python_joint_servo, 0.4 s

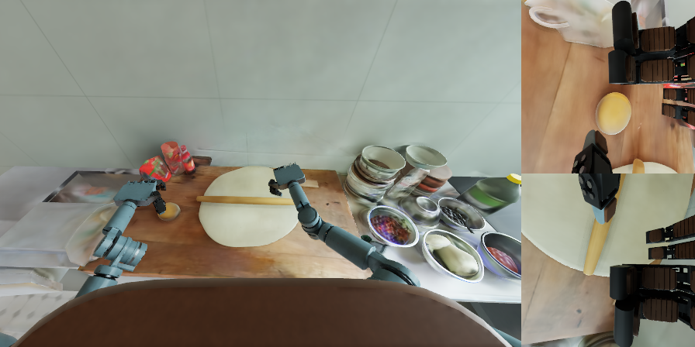R joints 137 -117 59 17 -103 -30 -79, 591 -98 97, -4 -13 -99, -97 24 1, 69, tips -74 -66 114, -89 -143 119, -69 -160 116, -14 -82 62, 5 -92 53. L joints -85 -74 -86 101 -149 21 -39, 500 429 102, -12 2 -99, 86 50 -9, 110, tips -77 58 117, -102 181 109, -78 194 104, -12 82 61, 8 91 52. Torso joints 157. Base. Camera 60 2 717, 71 -1 -71, 0 -100 0
right.servo_j([2.387, -2.050, 1.037, 0.293, -1.803, -0.530, -1.372])
right.gripper.move(0.069)
right.move_thumb(-0.074, -0.066, 0.114)
right.move_index(-0.089, -0.143, 0.119)
right.move_middle(-0.069, -0.160, 0.116)
right.move_ring(-0.014, -0.082, 0.062)
right.move_little(0.005, -0.092, 0.053)
left.servo_j([-1.475, -1.284, -1.506, 1.760, -2.603, 0.370, -0.680])
left.gripper.move(0.110)
left.move_thumb(-0.077, 0.058, 0.117)
left.move_index(-0.102, 0.181, 0.109)
left.move_middle(-0.078, 0.194, 0.104)
left.move_ring(-0.012, 0.082, 0.061)
left.move_little(0.008, 0.091, 0.052)
torso.move(0.157)
base.move(0.000, 0.000, 0.000)

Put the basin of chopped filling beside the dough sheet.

right.gripper.move(0.072)
right.move_middle(-0.068, -0.160, 0.116)
left.servo_j([-1.504, -1.191, -1.432, 1.823, -2.614, 0.482, -0.756])
left.gripper.move(0.112)
left.move_thumb(-0.076, 0.058, 0.117)
left.move_index(-0.102, 0.180, 0.109)
left.move_middle(-0.078, 0.193, 0.105)
left.move_little(0.008, 0.091, 0.053)
